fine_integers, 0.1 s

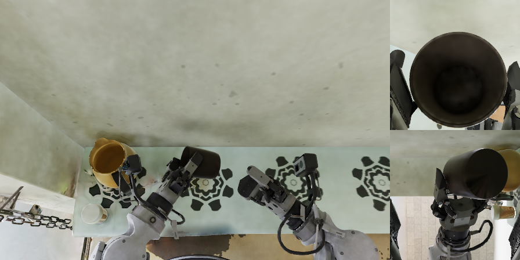R 329 -91 193, 65 76 -1, 0 -1 -100, 103. L 368 32 178, 84 -53 -15, -7 -38 92, 79. Camera 188 16 762, 41 1 -91, 0 -100 -1
32942,-9113,19282,-15065,5494,-5532,10256,36777,3224,17804,17420,5797,9990,7922

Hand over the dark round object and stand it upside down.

32935,-9114,19277,-15071,5484,-5536,10144,36453,2794,18711,15349,7335,8887,5817
